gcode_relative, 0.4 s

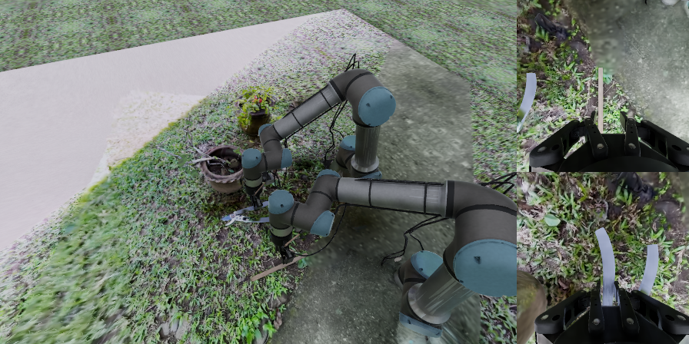R 522 -138 90, -2 10 -99, -17 98 10, 29. L 477 138 168, -4 16 -99, -20 96 17, 54. Camera 645 492 1130, -13 -62 -78, -98 21 0

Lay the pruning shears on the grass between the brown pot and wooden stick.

T1 G91 G1 X0.1 Y0.4 Z-60.8 A0.0 B0.0 C0.0 S0.0
T2 G91 G1 X0.0 Y0.0 Z0.0 A0.0 B0.0 C0.0 S53.6
